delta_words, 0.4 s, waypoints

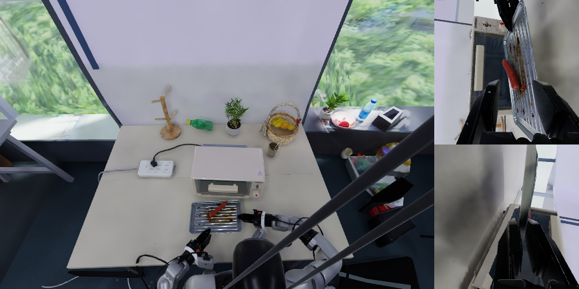R 78 891 324, -93 29 22, -29 -96 0, 7. L -47 871 253, 62 20 76, -1 97 -24, 36. Camera 976, -1 78 62, 100 2 0

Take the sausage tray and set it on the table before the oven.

R right 37 down 35 away 19 tipnear 1 tipright 1 close 7 L left 42 up 9 near 17 tipnear 1 ccw 1 tipleft 1 open 3
